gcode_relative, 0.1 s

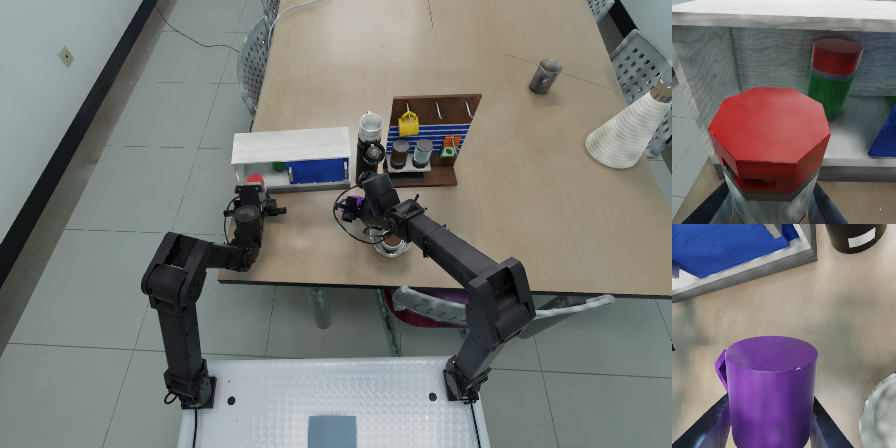R 407 -77 122, 53 37 -76, -4 -89 -46, 46. L 515 195 70, 97 2 -23, 2 -100 -1, 44. Camera -88 -31 921, 50 0 -87, -3 -100 -2

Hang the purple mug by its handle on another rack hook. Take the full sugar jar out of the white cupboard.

T1 G91 G1 X3.7 Y-16.7 Z9.2 A4.9 B-3.8 C-4.5 S33.4
T2 G91 G1 X0.0 Y0.0 Z0.0 A0.0 B0.0 C0.0 S32.1
